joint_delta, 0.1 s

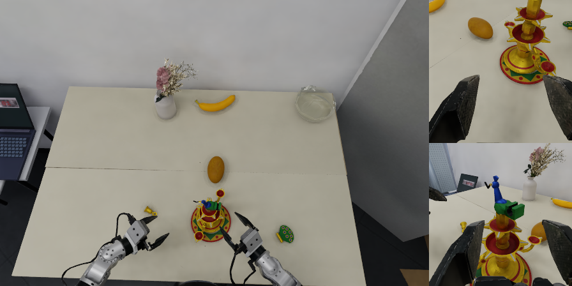R joints -9 -65 20 -41 60 2 -3, 276 -66 191, 73 68 -2, 68 -73 1, 55. L joints 16 88 13 -27 -70 11 -28, 263 150 156, 58 -69 -42, -77 -64 0, 61. Camera 72 -42 1107, 46 3 -89, 3 -100 -2

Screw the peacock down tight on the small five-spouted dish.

R419496516632539471691499 L500500500500500500500501
